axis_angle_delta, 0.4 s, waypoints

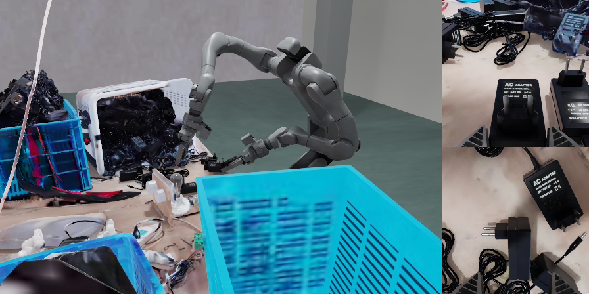R 552 -39 136, 27 -17 -95, 57 82 2, 60. L 310 -93 41, 80 -33 -50, -37 -93 1, 52. Camera 976 1688 843, -32 -88 -34, -94 34 0

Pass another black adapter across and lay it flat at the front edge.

right position: 0.2 0.5 -0.4; rotation: -0.81 -0.05 0.58 0.9; gripper: 6.3
left position: -0.1 0.0 -1.1; rotation: 0.29 0.49 -0.82 0.4; gripper: 1.1
